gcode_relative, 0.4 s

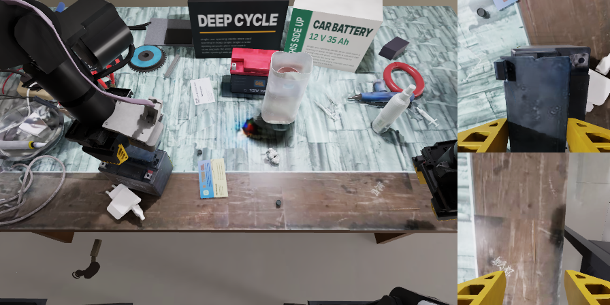R 200 -434 95, 0 -25 -97, -100 -4 1, 43. L 283 92 116, -3 -17 -98, -96 27 -2, 42. Camera 45 -92 511, 49 1 -87, 1 -100 -1

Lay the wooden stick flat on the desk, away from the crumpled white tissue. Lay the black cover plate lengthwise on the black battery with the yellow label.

T1 G91 G1 X0.0 Y0.0 Z0.0 A0.0 B0.0 C0.0 S43.9
T2 G91 G1 X-0.2 Y0.1 Z-2.8 A0.0 B-0.1 C-0.1 S81.9
